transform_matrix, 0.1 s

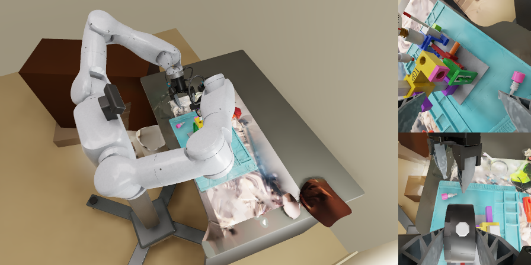R 402 79 269, -1 49 -87, 100 2 0, 29. L 383 192 173, 7 -58 -82, -58 64 -50, 82. Camera 68 -577 1118, 26 51 -82, 89 -45 0
right matrix: -0.014 1.000 -0.011 0.402 0.870 0.018 0.492 0.079 0.492 -0.003 -0.871 0.269; gripper: 0.029
left matrix: -0.813 -0.578 0.068 0.383 -0.506 0.643 -0.575 0.192 0.289 -0.502 -0.815 0.173; gripper: 0.082

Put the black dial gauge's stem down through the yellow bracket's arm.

right matrix: -0.019 1.000 -0.001 0.401 0.869 0.017 0.495 0.078 0.495 0.008 -0.869 0.267; gripper: 0.013
left matrix: -0.814 -0.576 0.069 0.384 -0.505 0.645 -0.574 0.192 0.287 -0.502 -0.816 0.173; gripper: 0.083
